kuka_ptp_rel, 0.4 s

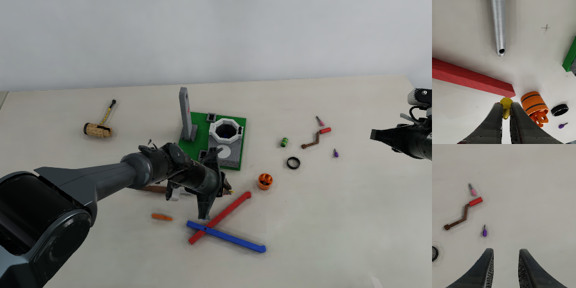R joints -12 72 -48 0 30 0, 332 -378 223, 66 -14 -74, -22 -97 -1, 23. L joints -29 114 -63 -55 30 -64, 301 -12 69, 11 -54 -84, 95 -20 26, 9. Camera -2 27 714, 56 -3 -83, -5 -100 0

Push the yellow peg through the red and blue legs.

R: GRIP(23.6)
L: PTP_REL {A1 -9.67, A2 -5.02, A3 11.75, A4 -9.79, A5 -16.16, A6 16.10}
L: GRIP(0.0)
